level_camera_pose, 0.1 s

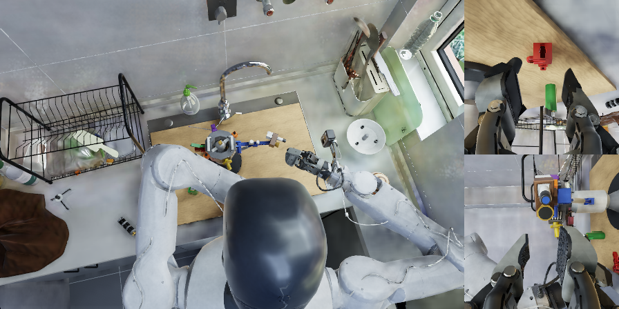R 175 1019 353, -87 2 49, 0 100 -3, 28. L -2 1161 200, -30 94 16, -47 0 -88, 37. Camera 1243, -1 95 32, 100 1 0
R544755338413502549500600497028 L499790300470594516453500412037

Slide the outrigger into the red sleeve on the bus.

R544755338413502549501600497028 L499790301469594517454501411037
